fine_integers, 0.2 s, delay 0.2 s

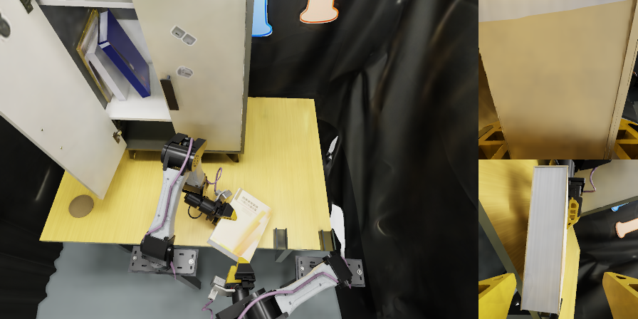R 11 29 123, 97 17 -19, 23 -29 93, 78. L 177 60 87, -35 -89 -30, 14 -36 92, 41. Camera -130 30 1160, 47 1 -88, 6 -100 2
1145,2922,12300,15414,13106,14423,7777,17704,5983,8693,18921,-995,-4429,4091

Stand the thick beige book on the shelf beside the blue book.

-1780,-2976,12042,15759,12366,13398,7750,18867,10054,14728,19590,-274,-3614,0
